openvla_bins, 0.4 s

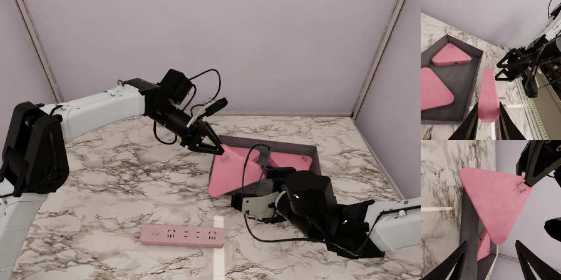R 129 105 663, -36 -28 89, 3 -96 -29, 79. L 22 22 682, 84 54 7, -7 23 -97, 30. Camera 632, 1 -77 -64

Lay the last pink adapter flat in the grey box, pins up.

123 125 138 129 127 128 214 129 127 127 127 129 127 0
